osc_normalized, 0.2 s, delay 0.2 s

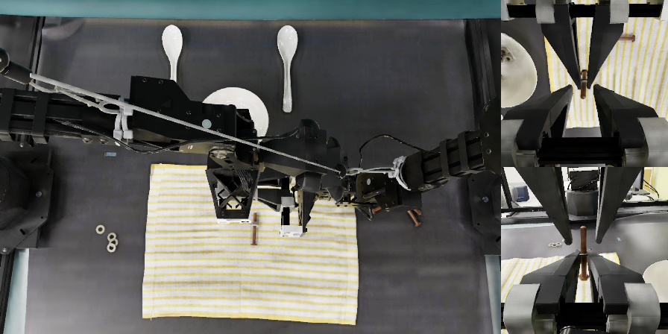R 2 26 102, 0 100 3, 100 0 -4, 4. L 4 31 133, -1 -6 -100, -100 -1 1, 20. Camera -162 6 797, 27 1 -96, 2 -100 -1

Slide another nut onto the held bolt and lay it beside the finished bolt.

[0.000, 0.000, 0.000, 0.000, 0.000, 0.000, 1.00, 0.053, 0.023, 0.124, -0.002, 0.000, -0.012, 0.35]
